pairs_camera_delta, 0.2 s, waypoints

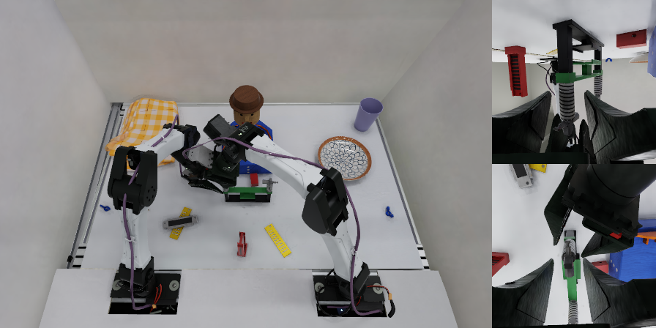R -69 52 904, -44 47 77, 4 -84 54, 39. L -79 72 952, 64 66 39, 50 -75 44, 47. Camera 935, -2 -53 -85

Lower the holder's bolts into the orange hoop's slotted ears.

R: position x=+6 y=-5 z=-9 rotation rx=+0.1 ry=+0.0 rz=+0.1 grip=+9 | L: rotation rx=-0.2 ry=+0.0 rz=+0.1 grip=+36
